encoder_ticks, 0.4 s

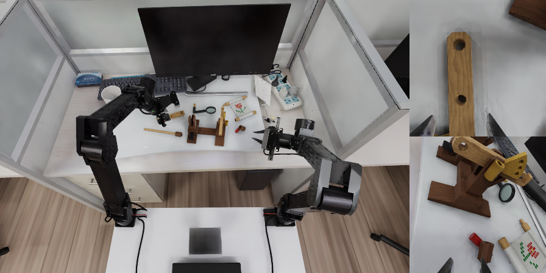R joints -13 79 35 -13 -67 -91, 293 -206 80, 40 85 -34, 82 -18 54, 22. L joints -10 109 84 -42 17 55, 428 170 37, 27 -37 -89, -91 -39 -11, 43. Camera -140 -10 833, 50 1 -87, 0 -100 -1
1900,2943,2444,1903,1284,1010,22,1938,3287,3006,1567,2240,2670,43

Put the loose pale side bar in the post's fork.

1900,2943,2444,1903,1284,1010,24,1932,3308,2994,1603,2230,2662,44
